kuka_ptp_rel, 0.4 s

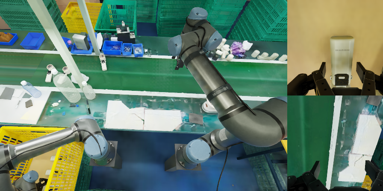R joints -63 -87 -86 -94 97 108, 472 -150 382, -2 13 -99, -99 -14 0, 87. L joints 36 -156 -101 -28 100 33, -228 739 -315, 1 -31 -95, 100 1 0, 64. Camera -156 34 1023, 52 0 -85, 4 -100 3

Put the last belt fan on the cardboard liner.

R: GRIP(87.2)
L: PTP_REL {A1 0.03, A2 11.76, A3 -4.92, A4 -6.82, A5 0.02, A6 0.05}
L: GRIP(64.1)
